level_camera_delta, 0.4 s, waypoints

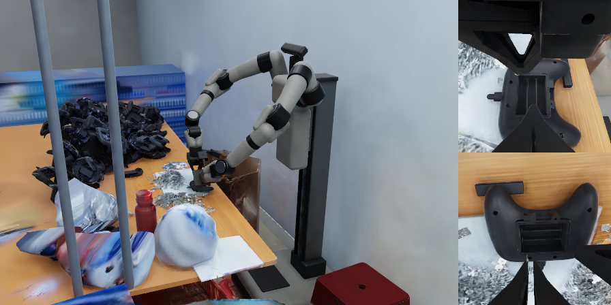R -148 763 1804, 0 100 -4, 28 -3 -96, 5. L -122 772 1759, -25 55 80, 96 0 30, 0. Camera 832, 0 34 94, 100 0 0

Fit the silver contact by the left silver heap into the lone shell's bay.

R503509500500499499495 L496509505499500501500
